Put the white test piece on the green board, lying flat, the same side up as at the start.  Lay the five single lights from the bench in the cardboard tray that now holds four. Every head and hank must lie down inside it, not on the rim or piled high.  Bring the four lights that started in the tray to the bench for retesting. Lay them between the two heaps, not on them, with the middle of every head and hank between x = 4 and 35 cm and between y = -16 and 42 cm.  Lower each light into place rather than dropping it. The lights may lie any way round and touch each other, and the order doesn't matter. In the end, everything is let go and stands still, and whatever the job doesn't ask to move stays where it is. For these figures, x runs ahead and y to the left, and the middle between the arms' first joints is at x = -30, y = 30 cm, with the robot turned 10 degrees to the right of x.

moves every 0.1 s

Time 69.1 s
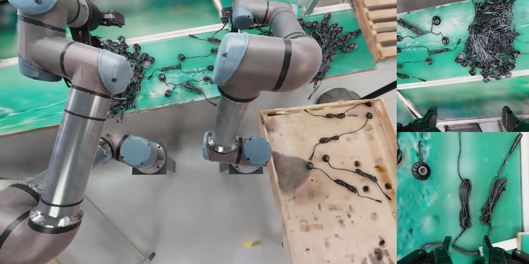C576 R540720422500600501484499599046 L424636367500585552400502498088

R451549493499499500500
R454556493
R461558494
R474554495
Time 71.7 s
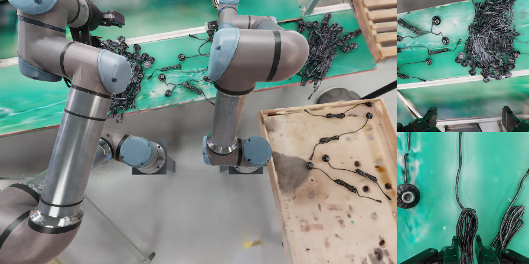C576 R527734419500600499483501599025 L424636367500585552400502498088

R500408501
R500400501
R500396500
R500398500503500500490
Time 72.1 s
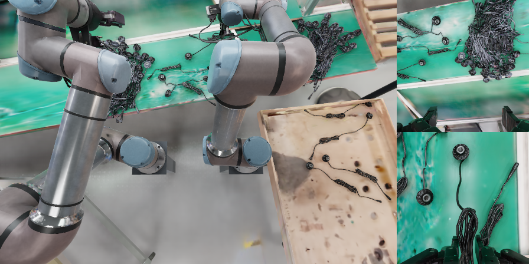C576 R527711420500600499483501599025 L424636367500585552400502498088

R500401500505500501490
R500416500505500501490
R500430500505500501490
R501452500503500501490
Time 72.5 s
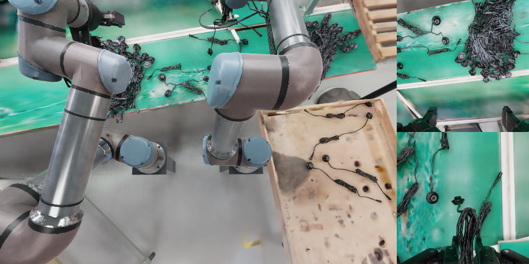C576 R527692420499600503483497599024 L424636367500585552400502498088

R501470500
R501483501
R500491501
R500495501
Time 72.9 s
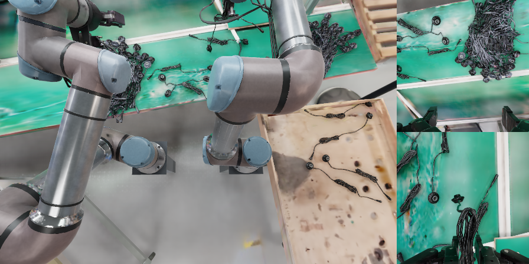C576 R527685420498600504483496599024 L424636367500585552400502498088

R500498501
hold
hold
hold
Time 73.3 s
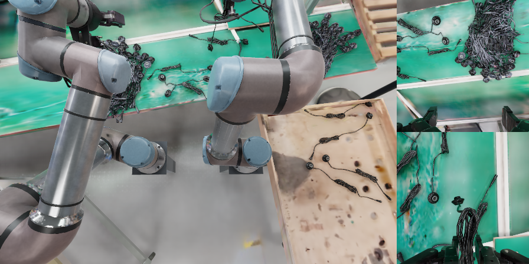C576 R527684420498600504483496599024 L424636367500585552400502498088

hold
hold
hold
hold
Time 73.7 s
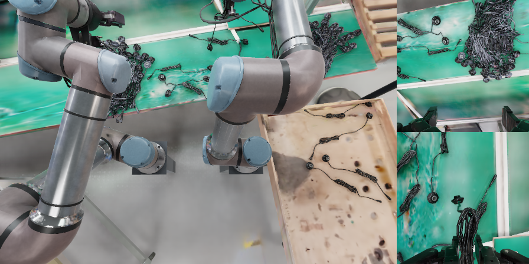C576 R527684420498600504483495599024 L424636367500585552400502498088

hold
R509501491
R518501484
R537500468500502500490
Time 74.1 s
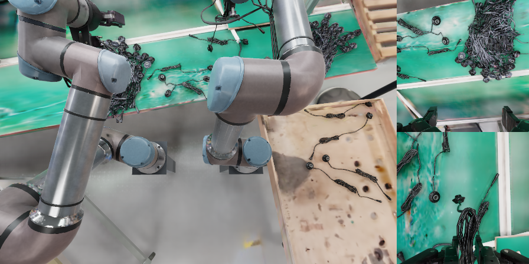C576 R529685418498600504484496599024 L424636367500585552400502498088

R552499455500503500490
R565500443500505500490
R574500435500506500490
R579501431500507500490
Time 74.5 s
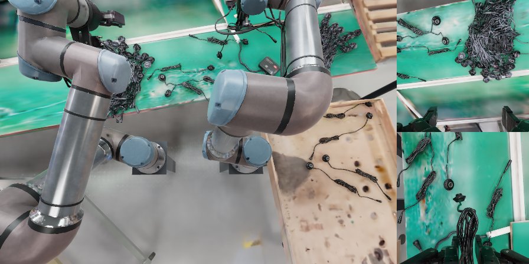C576 R543685406499600504487496599024 L424636367500585552400502498088

R582501428500508500490
R583501427500508500490
R583501426500509500490
R583501425499509500490
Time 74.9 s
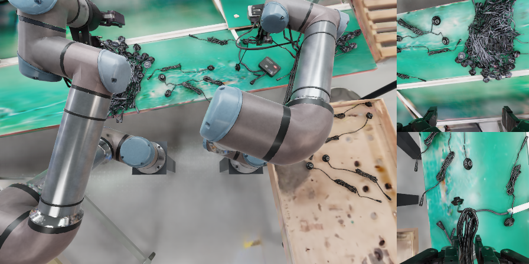C576 R564685389499600504494496600024 L424636367500585552400502498088

R583501425499510500490
R582502425499510500490
R582502424499511500490
R580504422499511500490
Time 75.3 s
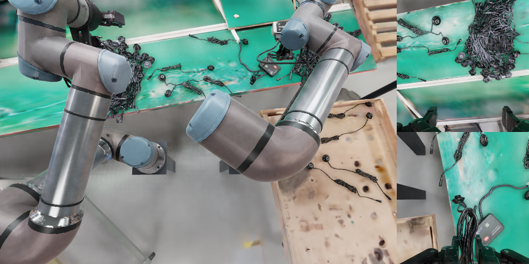C576 R584686371499600503502497600024 L424636367500585552400502498088

R578505419499511500490
R573508415499511500490
R569510412499511500490
R562514408499511500490
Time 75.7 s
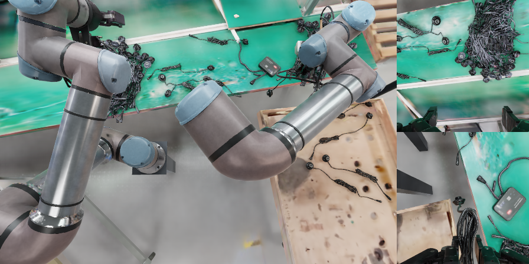C576 R601687355500600503510497599024 L424636367500585552400502498088

R557517406499512500490
R550520402499512500490
R544523400499512500490
R537526398499511500490
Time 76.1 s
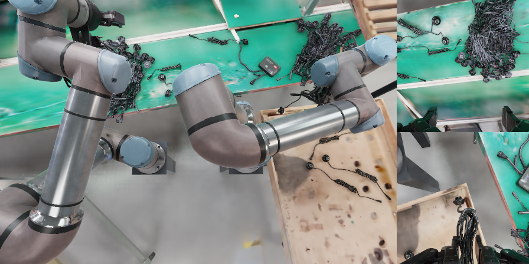C576 R616692329500600502521498598024 L424636367500585552400502498088

R532528397499511500490
R529529396499511500490
R527530396500511500490
R526531395500511500490
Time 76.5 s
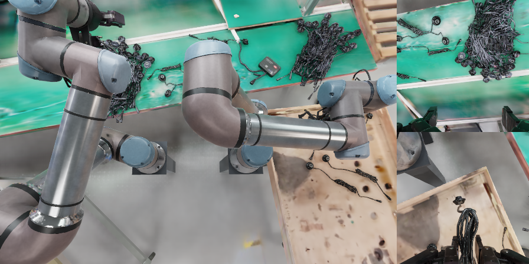C576 R625699304500600501530499595024 L424636367500585552400502498088

R525531395500511500490
R525531395499510500490
R525532395499510500490
R529534397499509500490
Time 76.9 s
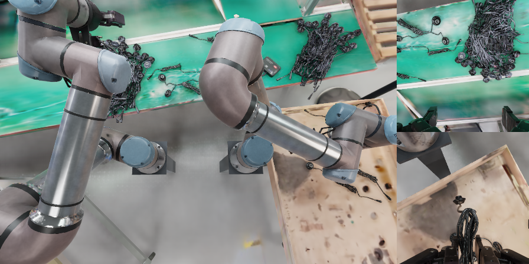C576 R632707279500600501538499592024 L424636367500585552400502498088

R533535399499509500490
R542539405499508500490
R551542411499508500490
R563544421499507500490
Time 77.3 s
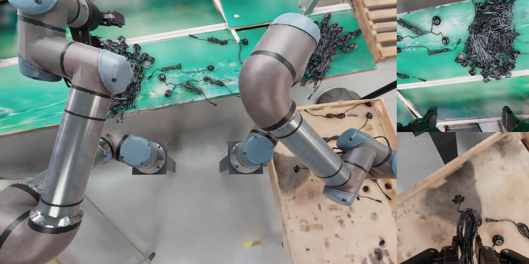C576 R641716256500600500545500589024 L424636367500585552400502498088

R572547430500506499490
R578551439500504499490
R582554444
R582558449
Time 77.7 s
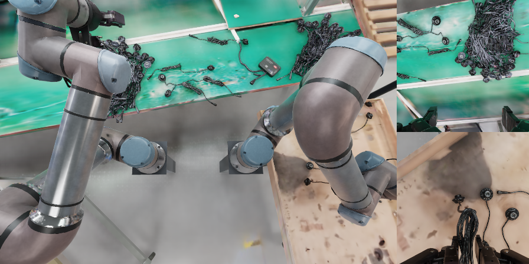C576 R657726242500600500548500588024 L424636367500585552400502498088

R582562452
R579567455
R578571457
R570574461
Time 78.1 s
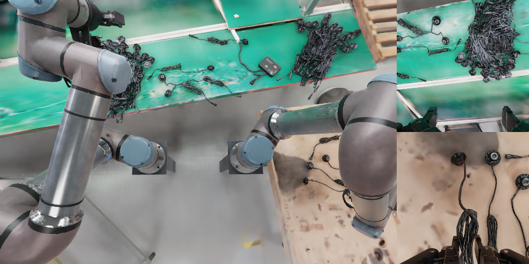C576 R679743230501600500549499587024 L424636367500585552400502498088

R563576465
R549569473
R536561480
R526552486
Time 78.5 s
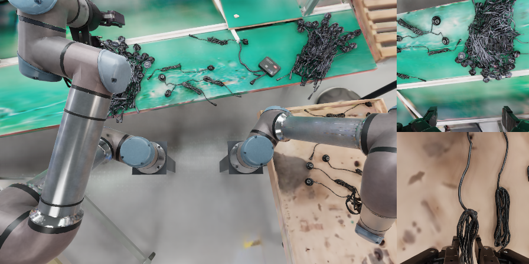C576 R691760223501600500549499587024 L424636367500585552400502498088

R519544490
R512531494
R508520497
R504511498
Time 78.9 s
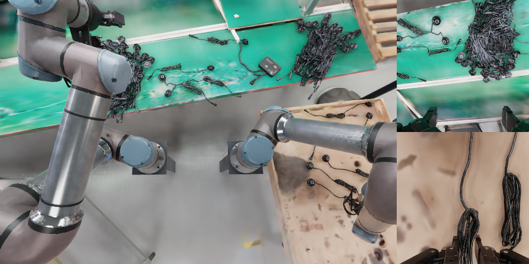C576 R694768221501600500549499587023 L424636367500585552400502498088

R503505499
R502502500
hold
hold
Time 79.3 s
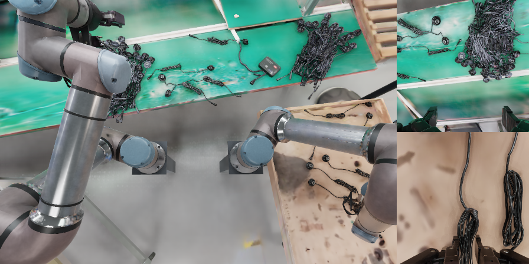C576 R695769221501600500549499587023 L424636367500585552400502498088

hold
hold
hold
hold
R499499500500500501522
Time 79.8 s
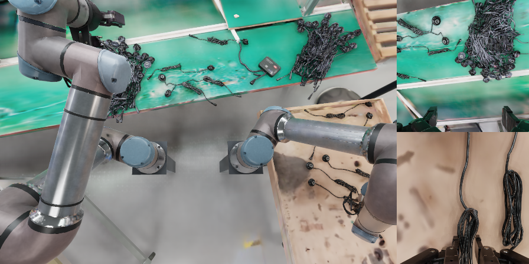C576 R695769221501600500549499587023 L424636367500585552400502498088

R499499500500500501522
R500487499500500500522
R500475499500500500522
R501457505500497500521
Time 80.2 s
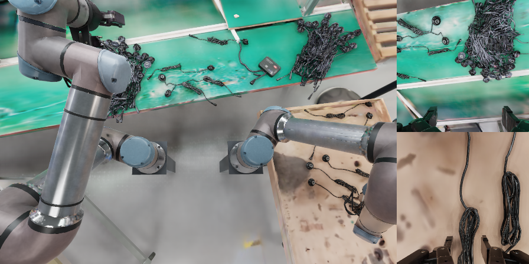C576 R695767221500600501549499587043 L424636367500585552400502498088

R500442511500495500500
R500446534499490500500
R500454556499486500500
R499469578499482500500
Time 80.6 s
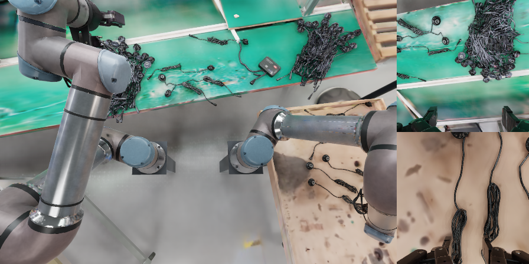C576 R695754228500600500542500591045 L424636367500585552400502498088

R498481593500478500500
R498489602500475500500
R498494607500473500500
R498496610500472500500
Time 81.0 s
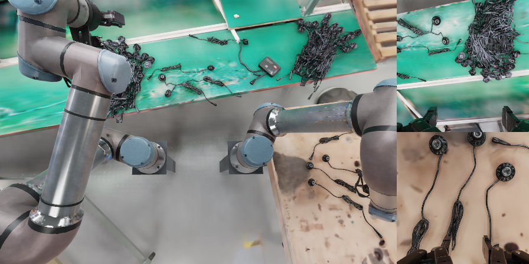C576 R695751252500600500524500597045 L424636367500585552400502498088

R498496611500471500500
R498497612500471500500
R497497612500472500500
R497497609500474500500
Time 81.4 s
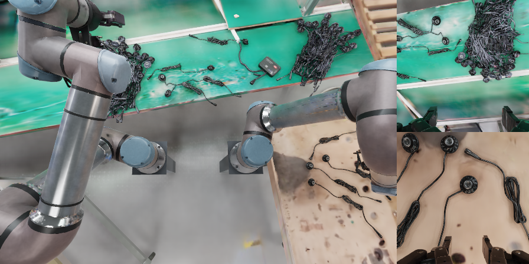C576 R694750278500600500500500600045 L424636367500585552400502498088

R497497606499476500500
R498497590499481500500
R499498575499485500500
R499500551500491500500
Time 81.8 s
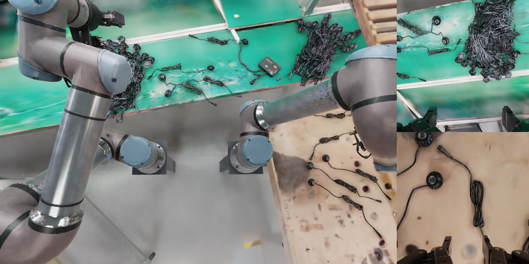C576 R694749301500600499483501599045 L424636367500585552400502498088

R499501531500495500500
R499501516
R500501508
R500501504
